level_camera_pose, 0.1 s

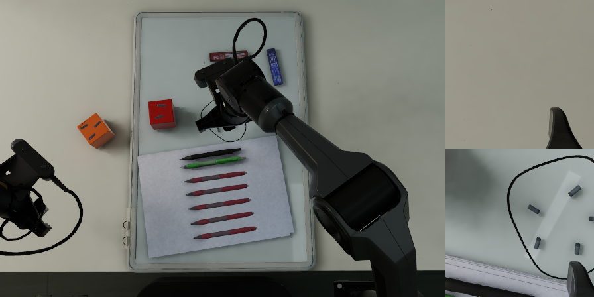R 32 801 220, 1 100 0, 91 -1 42, 16. L -343 741 44, 1 100 -1, 75 -1 -66, 40. Camera 865, 1 98 20, 100 -1 0
R508700305501600500591499542016 L414685261501600499575499434040

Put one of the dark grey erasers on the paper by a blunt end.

R508702305501600501591499542016 L414685261501600499576499434040
